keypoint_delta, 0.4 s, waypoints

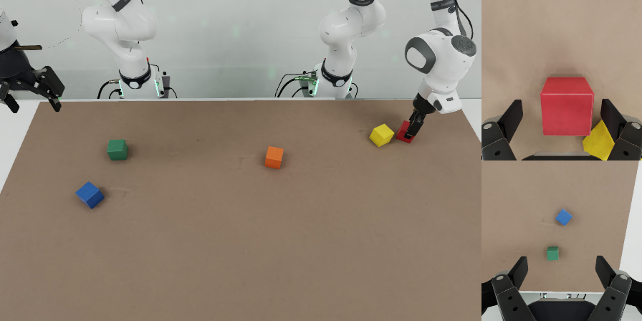R -430 526 508, 2 100 -1, -100 2 -3, 87. L 604 857 759, 1 100 1, -48 1 -88, 88. Camera 893, 2 81 58, 100 -2 0

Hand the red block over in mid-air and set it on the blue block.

L500515500502499504499499496
